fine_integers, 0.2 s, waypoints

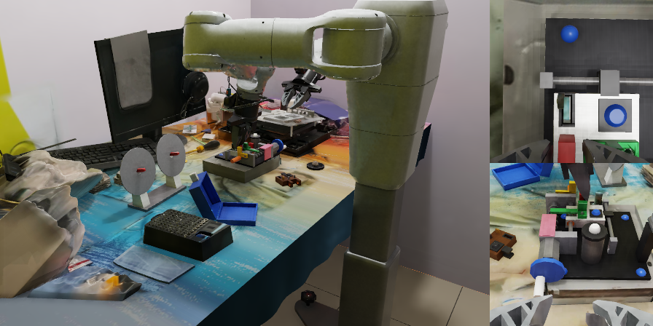R 385 -236 169, 4 83 -56, 100 -6 -1, 26. L 410 8 94, 22 -1 -98, -2 -100 1, 17. Camera -335 999 522, 55 -75 -36, -81 -59 -1
38507,-23597,16853,-16865,-15885,-8898,2592,40957,775,9418,31131,-250,3484,1673

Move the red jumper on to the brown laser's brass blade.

38521,-23606,16864,-16859,-15891,-8903,2608,40941,817,9418,31125,-251,3499,148
